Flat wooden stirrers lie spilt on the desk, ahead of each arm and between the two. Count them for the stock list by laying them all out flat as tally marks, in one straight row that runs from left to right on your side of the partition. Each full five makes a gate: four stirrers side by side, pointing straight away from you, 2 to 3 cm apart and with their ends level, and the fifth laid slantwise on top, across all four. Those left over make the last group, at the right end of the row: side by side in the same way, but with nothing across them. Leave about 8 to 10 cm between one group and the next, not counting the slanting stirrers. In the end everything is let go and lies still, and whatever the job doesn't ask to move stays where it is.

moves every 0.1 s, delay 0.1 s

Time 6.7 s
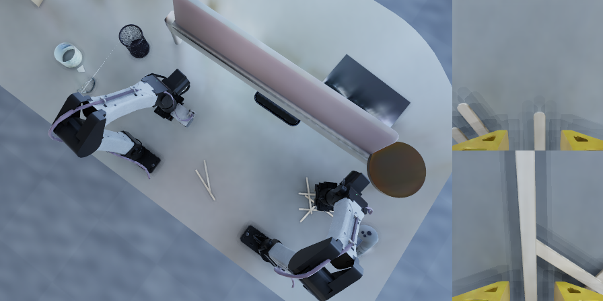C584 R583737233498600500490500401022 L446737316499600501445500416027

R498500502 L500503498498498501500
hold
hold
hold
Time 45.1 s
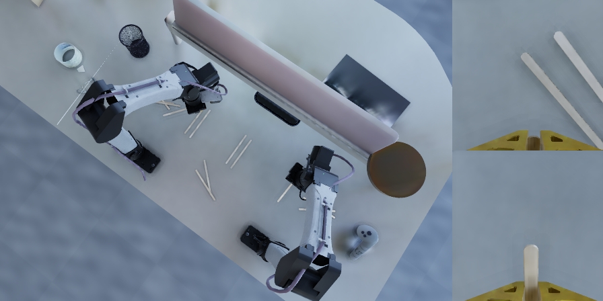C584 R560726249500600501577500436005 L470728319501600501531500405005

R468505523498501501500 L516510493499478503500
R468506523497501501500 L516510493499478503500
R468507524497501501500 L516511494499477503500
R467508523497501501500 L515512494499477503500
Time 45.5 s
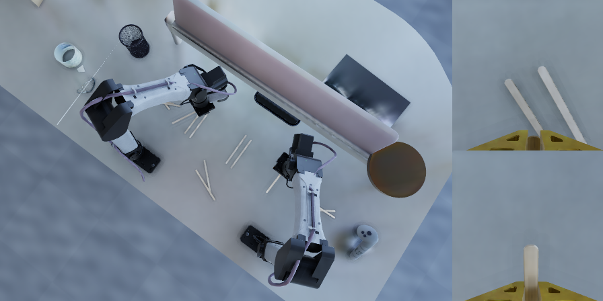C584 R550726258500600501578500438005 L476728317501600500548500413005

R467507523 L515512494498477503500
R467508523498501501500 L515513494498478503500
R467510523498500501500 L515515494499478504500
R467512522 L513518494499478504500
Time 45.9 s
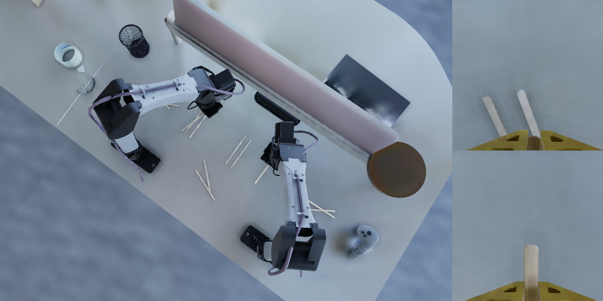C584 R539726266500600501579501439005 L482729316502600500565499424005

R468513521497500501500 L511519494499478504500
R478512514497500501500 L505517496499483504500
R481514511 L503516498500488503500
R483516509 L503516499500491503500
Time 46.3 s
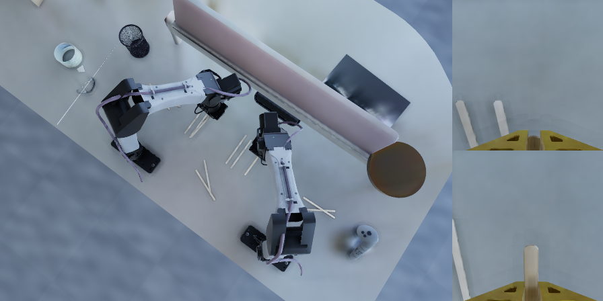C584 R531727274499600501580501440005 L485732314500600499577500436005

R481518510497500500500 L502516499500493503500
R485516506497499500500 L501516498500495503500
R489516504 L501515499500497502500
R492517503 L500515499500498503500
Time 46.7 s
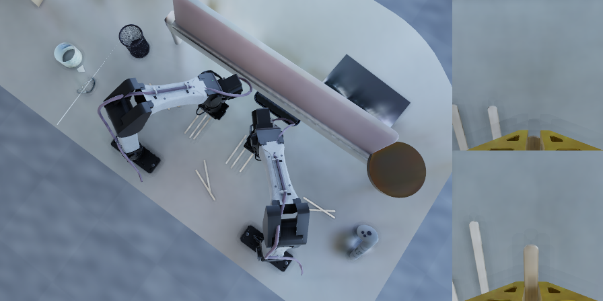C584 R526730276499600499580500440005 L486733314500600499580499440005

R493518503 L498516498500498504500
R493519502 L497516498500498504500
R494518501 L497516498500498503500
R495519500 L497517498500499504500
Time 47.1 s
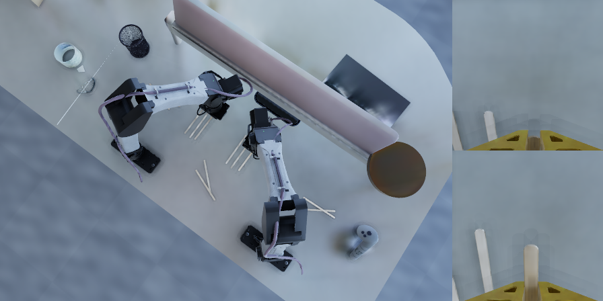C584 R525732278499600500580501440005 L487733315501600499581499441005

R495518498497499500500 L495517497499499504500
R496517496497499500500 L494517497499499505500
R496517495497499500500 L494517497499499504500
R496516495497499500500 L494517497499499505500
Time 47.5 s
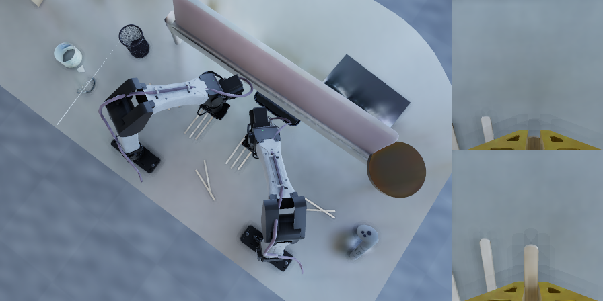C584 R525733279499600501580501439005 L487734315501600500581499441005

R496516493496499500500 L494517497499499505500
R496516492495499500500 L493517497499499505500
R496516492495499500500 L494513497500499504500
R496516492496499500500 L495508497
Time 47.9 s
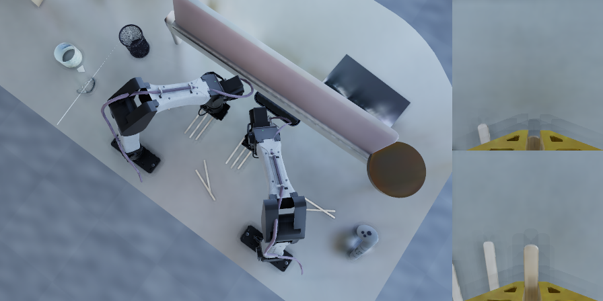C584 R525734279499600501580502439005 L487736314499600499581500441005

R496515493496499500500 L497504498
R497513493496499500500 L498502501
R499510492496499500500 L498501502
R500506495 L498501502
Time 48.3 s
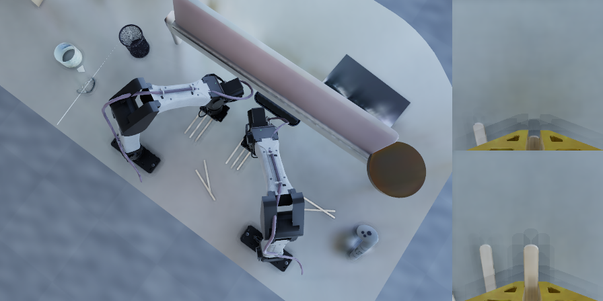C584 R524736278499600499580500440005 L486738313498600498581500442005

R500502497 L499501501
hold
hold
hold
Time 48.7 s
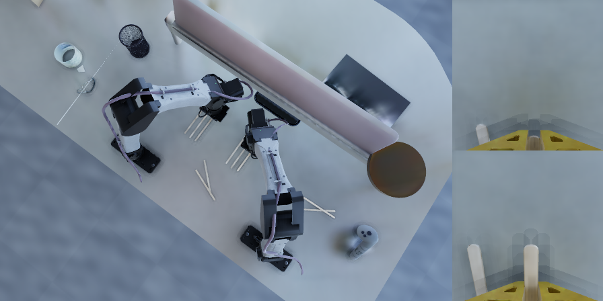C584 R524737277499600497580499440005 L486738314498600499581501442005

hold
R500499500500500500517 L500500500500500500517
R500499500500500500517 L500500500500500500517
R500499501500500500511 L500499500500500500510
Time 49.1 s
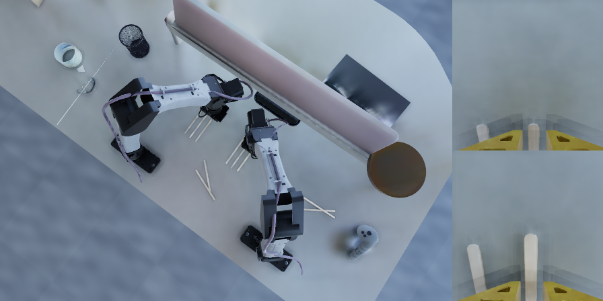C584 R524737277499600497580499440015 L486738314498600499581501442016

hold
R496489503503500500500 L502491503501500498500
R492480506505500500500 L504483506502500496500
R483473501505494500500 L496475508502504496500
R477465497505489500500 L489467510502509496500
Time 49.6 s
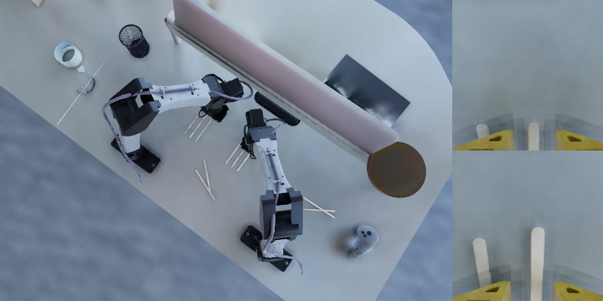C584 R523737277499600497581498442021 L486738314497600499581501442021

R472461494507484501500 L482463512502516495500
R471460493508480501500 L477464515503520495500
R471465489506478501500 L471470513502523497500
R471471484504476500500 L468474511501525498500
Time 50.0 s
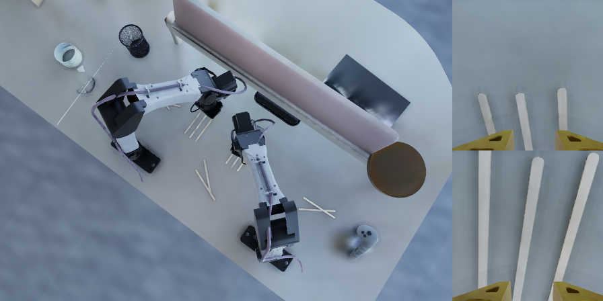C584 R513730273500600498590500456021 L480730316499600500574500432021

R470476482503476500500 L467476512501525498500
R471477480503476500500 L467477512501526498500
R471477479502476500500 L466478511501526498500
R471478479502476500500 L466480510501527498500
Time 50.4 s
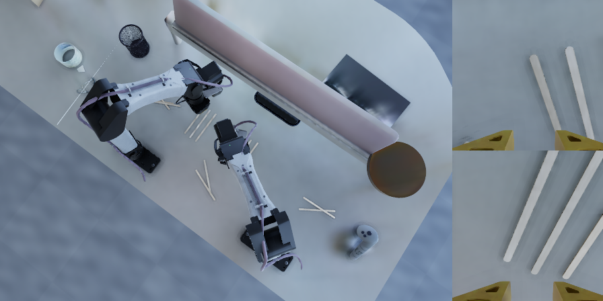C584 R502725266500600497598499480021 L469725320498600499558500419021

R471479480503476501500 L466481510501527498500
R470478481504476502500 L466481510501527498500
R470478481503476502500 L465482509501528498500
R470479480502477502500 L465483509501528498500
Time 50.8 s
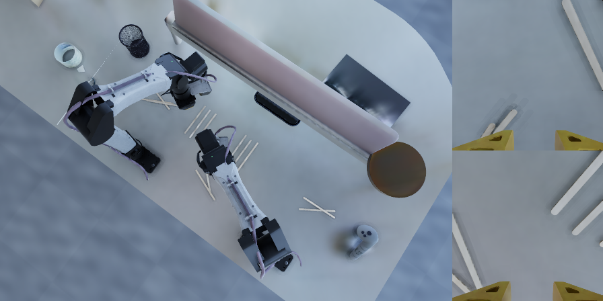C584 R492722258501600496600499505021 L458722323497600498539499408021

R479481489503484502500 L476486506501521498500
R480480494505485503500 L480487506501520498500
R480478496505486504500 L481488504501518498500
R478477496505485504500 L479488504501517498500
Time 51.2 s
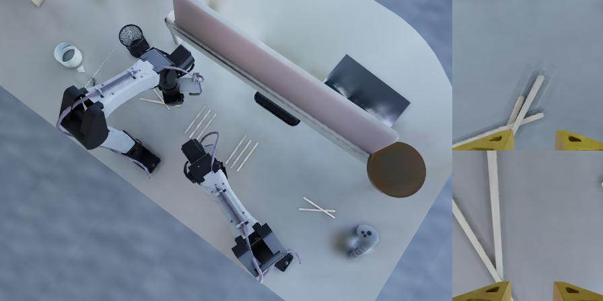C584 R486722251504600494597498524021 L450720325496600498521499402021

R482478500505489504500 L485489503501514497500
R485479502505490504500 L488490502501513497500
R486481502505490504500 L489491501501513498500
R486482501505489504500 L489490501501512498500
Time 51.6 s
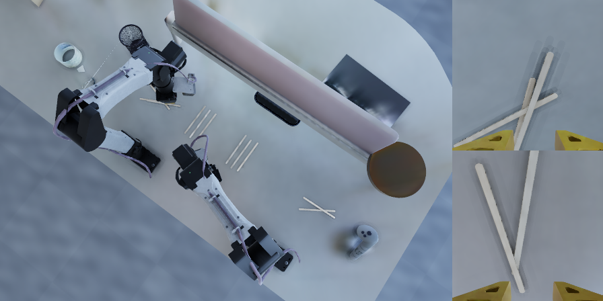C584 R481720249504600494594498535021 L445719327497600498509498400021

R487482502505490504500 L490490501501512497500
R488482503504491504500 L491491501501510497500
R488482503504490504500 L491491501501511497500
R488483503504489504500 L491491500501512497500
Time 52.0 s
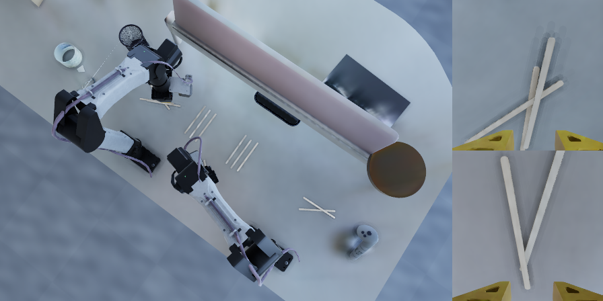C584 R478719247504600495590499544021 L443718327497600498500498400021

R489485502504489503500 L491491500501511497500
R491486504504492503500 L494491499501509498500
R493486505504495503500 L496492499501506498500
R495487506504498503500 L498492499501504498500
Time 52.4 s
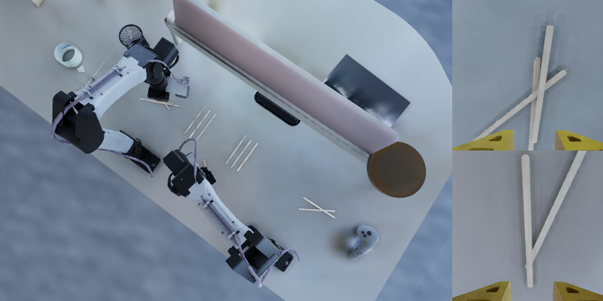C584 R476718246503600495586499552021 L441718328497600498491498400021

R495487507504498503500 L498492499501502497500
R495487507503499503500 L498492499501502497500
R495487506503499503500 L498492499501501497500
R496489505503499503500 L499494499
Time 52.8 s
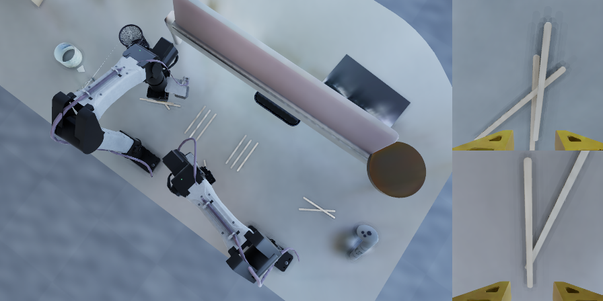C584 R476717247503600496585500553021 L441717328497600499489498401021

R499493503 L501496499
R500494502 L501498499
R500494502
R500494502
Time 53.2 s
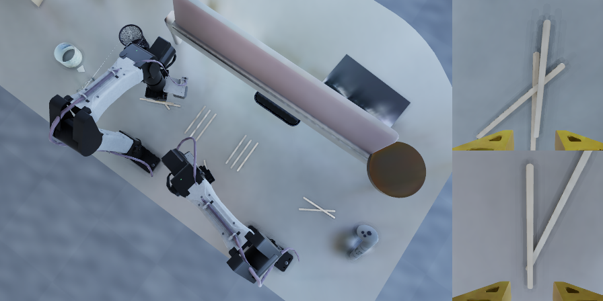C584 R475716247502600497584500554021 L440716328498600499489499401021

R500496501
hold
hold
hold
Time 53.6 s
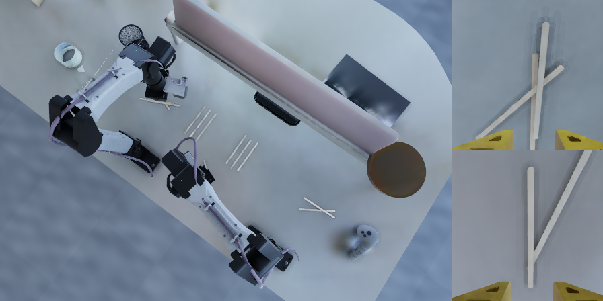C584 R475715248500600499584500554021 L440716327499600499489499401021

hold
R498512505 L507509497501501500506
R495523509 L514519493501502500506
R495535510 L517530488
R498547508497500496500 L518536486498502502500
R504543501494501494500 L511528489497500502500
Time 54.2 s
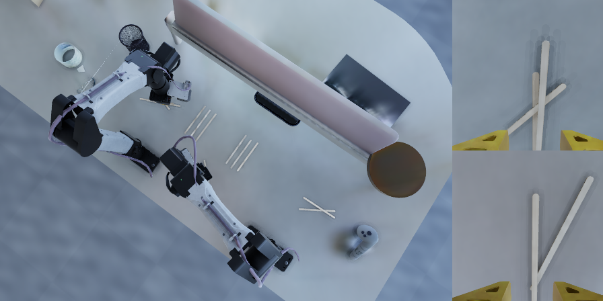C584 R471717251496600503584502554021 L444721326501600501486501401027

R508544496493501494500 L506529491497500503500
R508541496495501495500 L505529493498500502500
R508542496495501495500 L505531492498501503500
R510536494494501494500 L502523492497500503500
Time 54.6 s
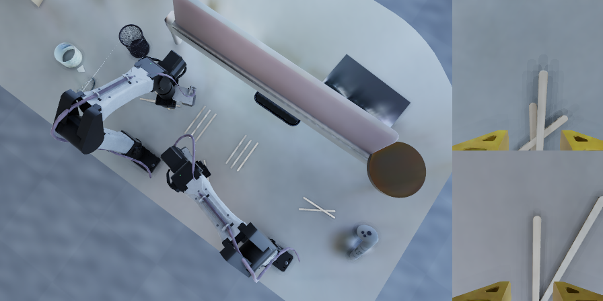C584 R470725253496600503584502554021 L447728325501600501484502401027

R510533493494501495500 L501520494497500503500
R509531494495501496500 L501519496498500502500
R509532494495501495500 L501521495498501503500
R510532493495500495500 L500520493497501503500
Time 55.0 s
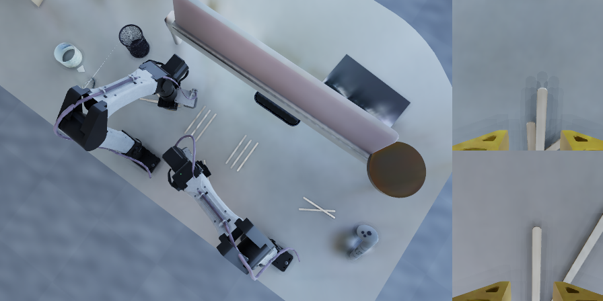C584 R470729253497600502584501554021 L447732325501600501484501401027

R510531492495501495500 L500518494498501503500
R510530492495501495500 L500517494498501503500
R510530492495501495500 L500517494498501503500
R510530492494501495500 L500517495498501503500
